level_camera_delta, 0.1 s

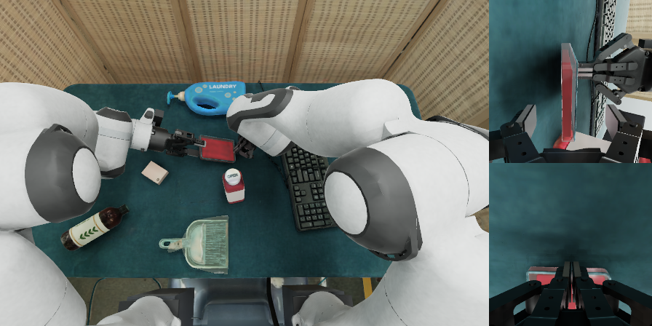R -20 832 382, -49 87 -4, 11 1 -99, 1. L -150 787 364, 90 44 -4, 44 -89 6, 65. Camera 861, 0 93 37, 100 0 0

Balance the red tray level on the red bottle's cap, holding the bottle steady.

R501530496498499500499 L508512504499500501499
